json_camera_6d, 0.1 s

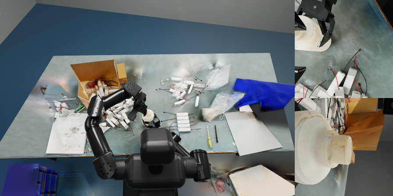R -4 150 1381, -56 -62 56, 83 -49 28, 85. L -52 113 1246, -2 49 87, -88 -43 22, 62. Camera 1373, 1 -49 -87
{"right": {"position": [-0.004, 0.150, 1.381], "rotation": [-0.098, -0.617, -0.781, 0.825, -0.488, 0.283], "gripper": 0.085}, "left": {"position": [-0.052, 0.113, 1.246], "rotation": [-0.483, 0.761, -0.433, -0.876, -0.428, 0.224], "gripper": 0.062}}

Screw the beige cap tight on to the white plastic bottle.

{"right": {"position": [0.009, 0.135, 1.354], "rotation": [-0.083, -0.605, -0.792, 0.837, -0.474, 0.275], "gripper": 0.046}, "left": {"position": [-0.074, 0.121, 1.238], "rotation": [-0.484, 0.760, -0.432, -0.875, -0.424, 0.234], "gripper": 0.066}}
